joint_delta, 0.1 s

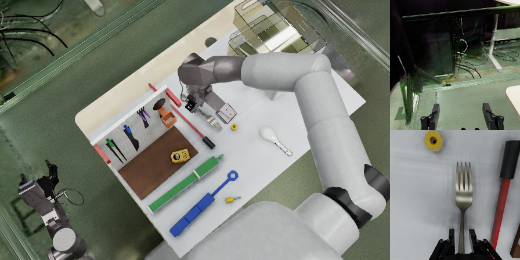R joints 69 34 -108 -57 -58 -54 26, 458 -268 21, -1 0 -100, -10 100 0, 23. L joints -2 14 10 -77 -11 3 -1, 577 246 120, 95 -13 -27, -14 -99 -3, 70. Camera 109 34 1206, 23 -20 -95, -64 -77 0

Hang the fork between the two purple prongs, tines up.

R493493498510493502491499
